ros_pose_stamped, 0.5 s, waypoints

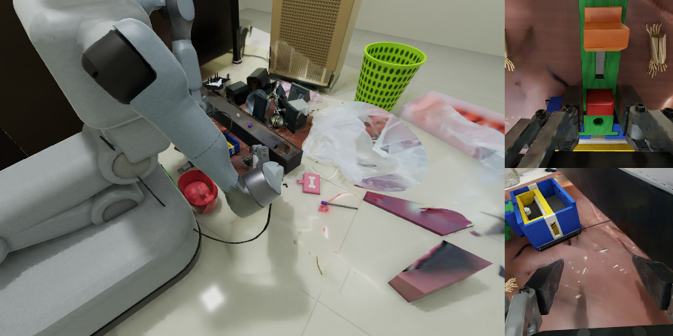R 431 4 55, 31 81 -50, 92 -39 -7, 71. L 318 169 33, 17 1 -99, -6 100 0, 26. Camera -97 -660 893, 43 53 -74, 77 -63 0
right_pose: {position: {x: 0.4307, y: 0.0038, z: 0.0555}, orientation: {x: -0.732, y: -0.464, z: -0.401, w: 0.299}}
right_gripper: {position: 0.0710}
left_pose: {position: {x: 0.3181, y: 0.1692, z: 0.0333}, orientation: {x: -0.031, y: 0.996, z: 0.002, w: 0.086}}
left_gripper: {position: 0.0260}

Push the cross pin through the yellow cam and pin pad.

right_pose: {position: {x: 0.4538, y: -0.0964, z: 0.0527}, orientation: {x: -0.853, y: -0.238, z: -0.424, w: 0.191}}
right_gripper: {position: 0.0451}
left_pose: {position: {x: 0.3181, y: 0.1693, z: 0.0332}, orientation: {x: -0.031, y: 0.996, z: 0.002, w: 0.086}}
left_gripper: {position: 0.0000}
